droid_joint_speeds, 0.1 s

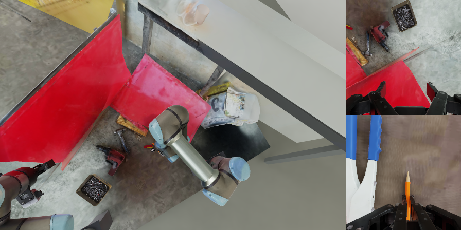R joints 109 -4 116 -203 -90 9, 308 -156 16, 0 0 -100, -18 98 0, 8. L joints 66 -114 134 -126 -83 -28, 395 409 636, 28 1 -96, -11 99 -2, 77. Camera 228 62 1422, 20 -32 -93, -43 -88 21

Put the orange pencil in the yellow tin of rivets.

[0.00, -0.14, 0.12, 0.02, 0.00, 0.00, 1.00, 0.00, 0.00, 0.00, 0.00, 0.00, 0.00, 0.11]
